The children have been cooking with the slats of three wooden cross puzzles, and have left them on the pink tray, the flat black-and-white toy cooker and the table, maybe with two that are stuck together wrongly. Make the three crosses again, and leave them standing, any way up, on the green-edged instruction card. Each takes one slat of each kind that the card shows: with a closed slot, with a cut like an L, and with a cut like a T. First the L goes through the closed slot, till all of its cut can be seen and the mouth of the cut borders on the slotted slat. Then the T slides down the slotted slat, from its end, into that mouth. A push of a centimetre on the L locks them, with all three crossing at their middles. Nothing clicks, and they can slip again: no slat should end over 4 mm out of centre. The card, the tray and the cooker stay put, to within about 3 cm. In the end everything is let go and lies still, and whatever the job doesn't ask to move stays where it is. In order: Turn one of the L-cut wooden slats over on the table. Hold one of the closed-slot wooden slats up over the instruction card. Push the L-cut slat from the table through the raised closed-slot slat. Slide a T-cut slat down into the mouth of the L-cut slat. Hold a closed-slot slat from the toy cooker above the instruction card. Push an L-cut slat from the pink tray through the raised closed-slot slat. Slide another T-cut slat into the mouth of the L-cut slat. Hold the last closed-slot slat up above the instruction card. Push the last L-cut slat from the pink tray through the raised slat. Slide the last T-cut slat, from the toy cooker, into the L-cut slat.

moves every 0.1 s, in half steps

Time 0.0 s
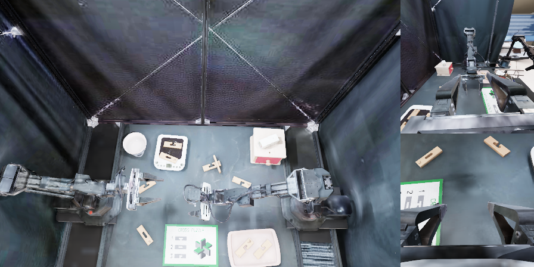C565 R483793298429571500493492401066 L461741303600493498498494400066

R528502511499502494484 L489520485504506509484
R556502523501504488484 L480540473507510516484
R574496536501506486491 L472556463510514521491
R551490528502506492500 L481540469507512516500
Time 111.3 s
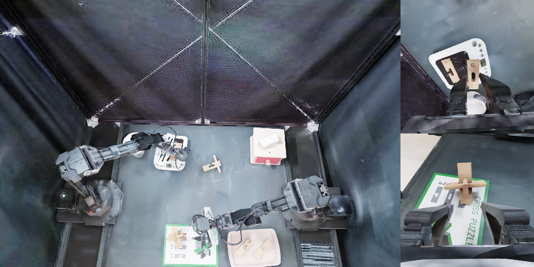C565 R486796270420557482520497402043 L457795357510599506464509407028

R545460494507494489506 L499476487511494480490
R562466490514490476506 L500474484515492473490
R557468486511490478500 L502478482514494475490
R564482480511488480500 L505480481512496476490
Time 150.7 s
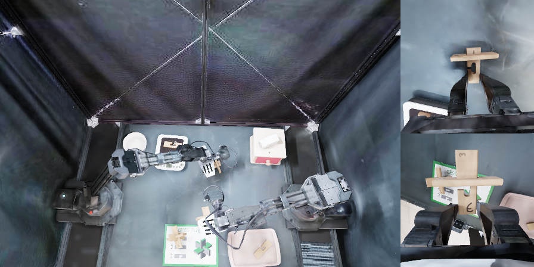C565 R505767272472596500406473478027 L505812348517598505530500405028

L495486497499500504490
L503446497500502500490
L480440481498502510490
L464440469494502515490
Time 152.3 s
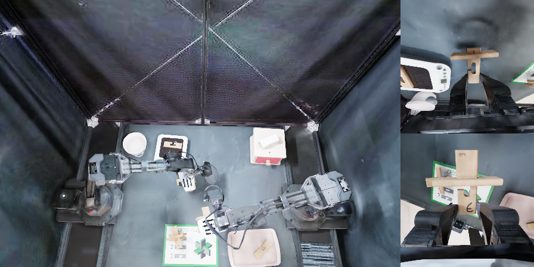C565 R505767272472596500406473478027 L473803327483598496522500403028

L448502459495508519490
L444502458495508521490
L442502458497508524490
L459502466498506516490
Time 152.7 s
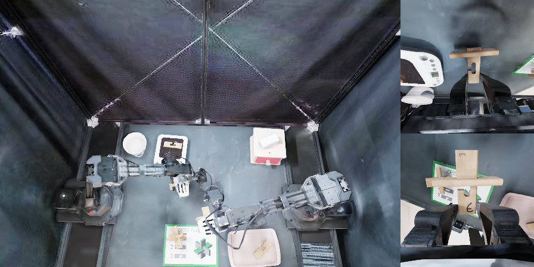C565 R505767272472596500406473478027 L465803321473596494518499402028

L466496471497506524490
L469494474494506534490
L478496480495504530490
L493500486495504532490
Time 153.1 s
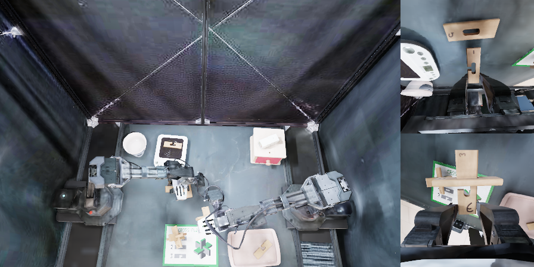C565 R505767272472596500406473478027 L460801317459591493515499401028

L504498493495502538490
L508496494493502546490
L512492494493502548490
L512490494493502546490
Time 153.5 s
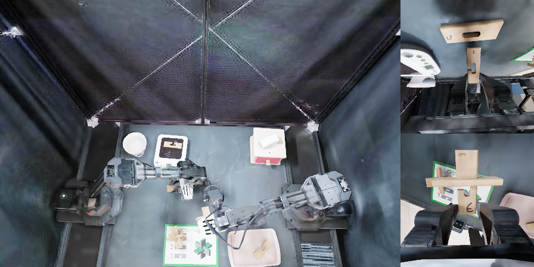C565 R505767272472596500406473478027 L462799318439578490515499401028

L512490494494500542490
L506496493496500528490
L501500494498500516490
L499504494500500508490
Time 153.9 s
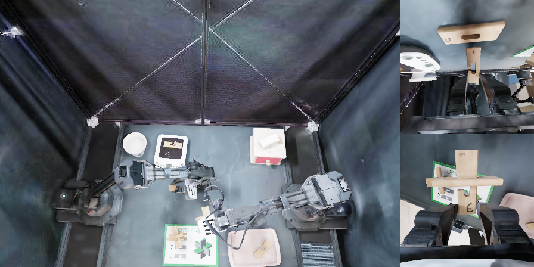C565 R505767272472596500406473478027 L463797318429570488515498401028

L499506494
L499506494
L497506493
L497506493
L497504493
L497506493
L497506493
L497504493
L497504493
L497506493
L497506493
L497506493
L497506493
L497504493
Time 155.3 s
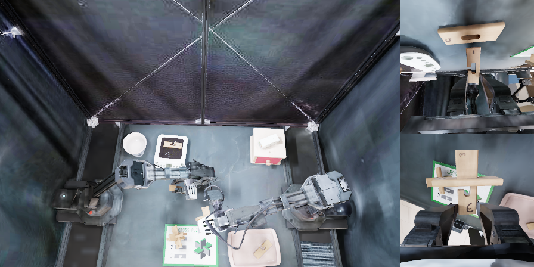C565 R505767272472596500406473478027 L463797318429569488515499401028

L497506493
L499504494
L499504496
L499504494
L499504494
L499502496
L499504494
L501502496
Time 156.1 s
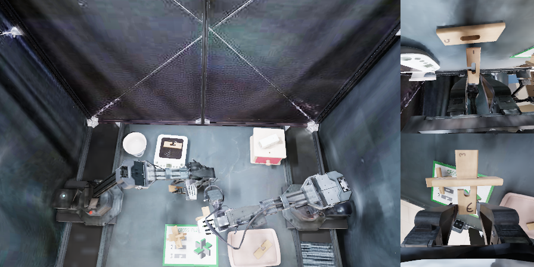C565 R505767272472596500406473478027 L463798317428568488515499401028

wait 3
L501488496501502486490
L503476497505502470490
L503468495506502456490
L503470497507502452490
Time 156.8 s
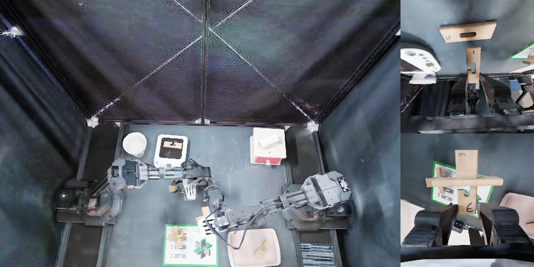C565 R505767272472596500406473478027 L464796317440580490515499401028

L503478497507500452490
L503480497507502454490
L503482497507502454490
L503482497507502454490
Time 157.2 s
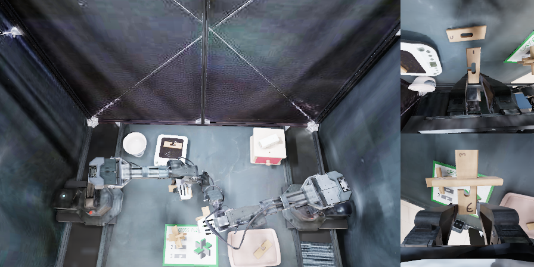C565 R505767272472596500406473478027 L465793316464593494514499401028

L503484495507502454490
L505486495507502454490
L508488494507502454490
L508490494507504454490
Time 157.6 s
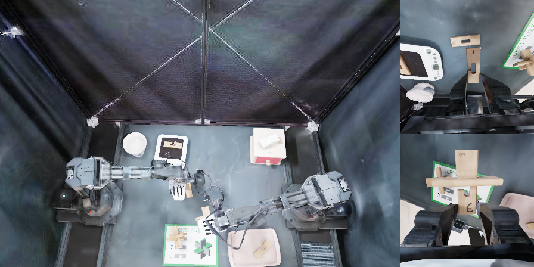C565 R505767272472596500406473478027 L466790316491600498514499401028

L508492494507504454490
L508492492507504454490
R497500532502508500490 L508494494506504458490
R492500562500516500490 L508496494504502464490
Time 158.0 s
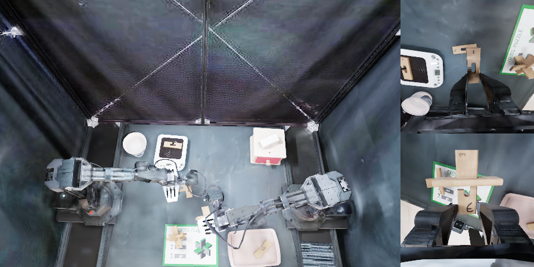C565 R505767272472596500406473478027 L468788315514599501512499401028

R491500582500522500490 L507498496503502468490
R491500592500524500490 L508498494505504470490
R492500588500522500490 L508498494503504468490
R495500585500522500490 L508498492503504470490
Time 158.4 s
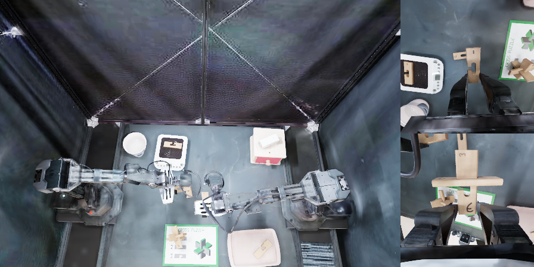C565 R502767288472596505404473492027 L469787314535594503511499401028

R498500555500514500490 L508500492504504464490
R500500527500506500490 L511500490505504460490
R503500507 L515498487504506456490
L515500489504506456490
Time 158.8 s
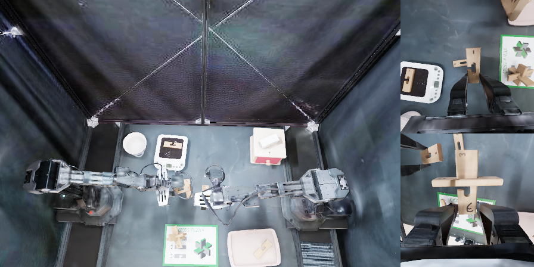C565 R502767293473596506404473497027 L472785312557582504509499400028

L517500488505504454490
L515502487504506456490
L516502483504508456490
L516502485504506456490
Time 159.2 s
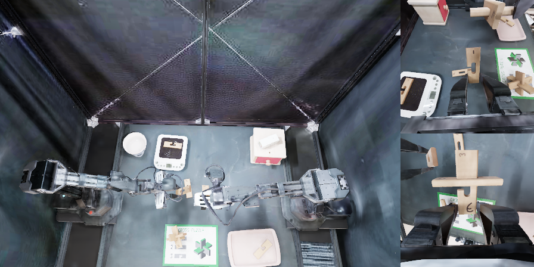C565 R502767293473596506404473497027 L475784310577563505507499400028

L518502484504506456490
L518508484504506456490
L520510486504506456490
L518510486504506458490
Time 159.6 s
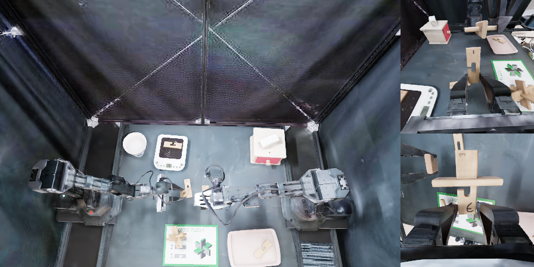C565 R502767293473596506404473496027 L480783308592539503504500400028

L518512484504506458490
L514512485501506459490
L507510489501504471490
L502510492502504476490
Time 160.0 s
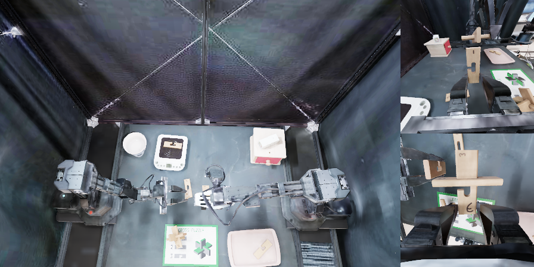C565 R502767293473596506404473496027 L483783306599517502502500400028

L504510493502502476490
L504510493502502476490
L508506494501502469490
L512502494500502463490
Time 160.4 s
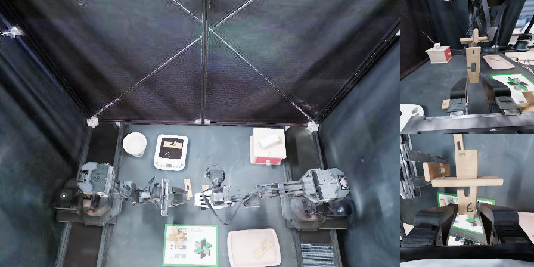C565 R502767293473596506404473496027 L485783305600500501501500400028

L507500497501502471490
L499502498501502486490
L494506499
L496506501
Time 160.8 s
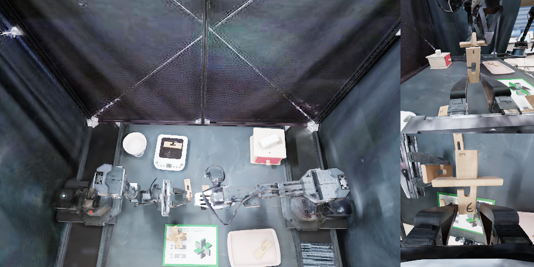C565 R502767293473596506404473496027 L486782305600490500500500400028

L496506501
L496506501
L494508501
L494508501
L493508503
L493506503
L494506501
L494506501
L493506503
L493506503
L493508503
L494506501
L494506501
L493506503
L494506501
L494506501
L494506501
L493506503
L494506501
L494508501
L493508503
L495506503
L500480498
L503456495501500504490
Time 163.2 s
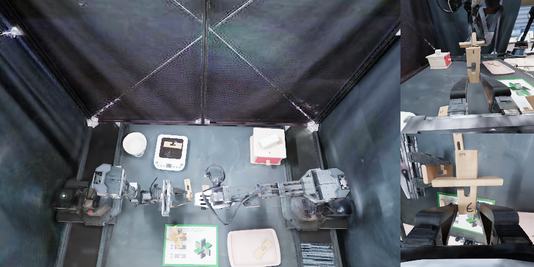C565 R502767293473596506404473496027 L487781305600491500500500400028

L507432489501502502490
L507428489503502505490
L510450494
L515468497
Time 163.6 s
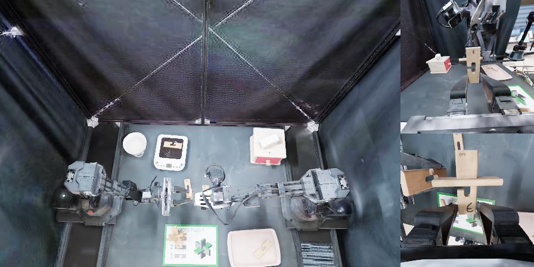C565 R502767293473596506404473496027 L489770303600493499499500400028

L513486499
L509490498
L502494499
L500494498
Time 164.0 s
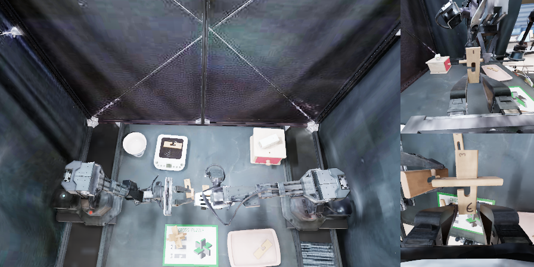C565 R502767293473596506404473496027 L490770303600494499499501400028

L500494500
L500494500
L500494500
L500494500
L500496498
L500496498
hold
L500496500
L506494499
R499500498 L510490500
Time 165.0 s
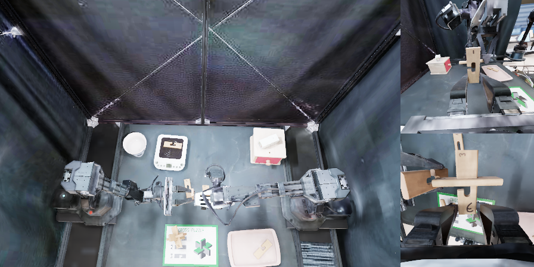C565 R502767293473596506404473496027 L491769303600493499499501400028

L512490501
L511488498
L511486498
L508488500
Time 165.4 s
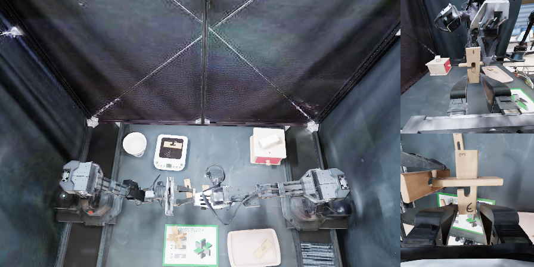C565 R502767293473596506404473496027 L492767303600493499499501400028

L506486499
L506484499
L506484501
R498500500500502498490 L506480499
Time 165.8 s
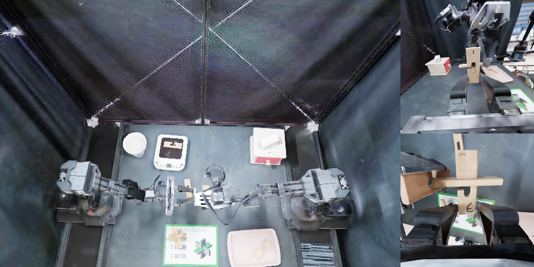C565 R502767293473596506404473497027 L493767303600495499499501400028

R498498500501502496490 L506474499
R500496500502500484490 L506476499
R500494500502500472490 L504480499
R498496500501500467490 L506486499
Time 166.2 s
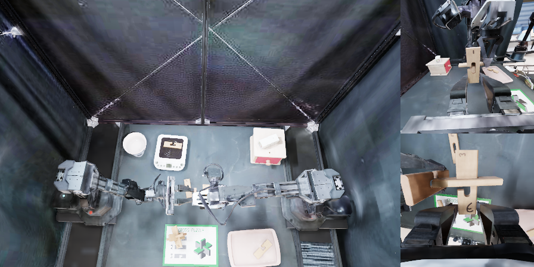C565 R502765293482598507402482497027 L493766303600495499499501400028

R499496498501498467490 L506486499
R499496498501498471490 L508492500
R499498498502498474490 L510496500
R499498498501500478490 L512502501
